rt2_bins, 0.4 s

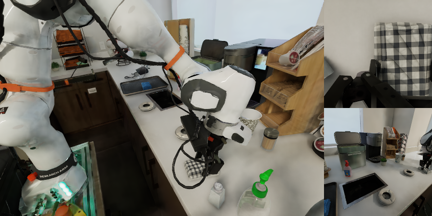R 455 -246 24, -23 11 -97, 29 96 4, 66. Camera 202 -547 484, 34 80 -49, 90 -43 -9

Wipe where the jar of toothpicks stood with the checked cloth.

0 139 123 149 131 127 125 0
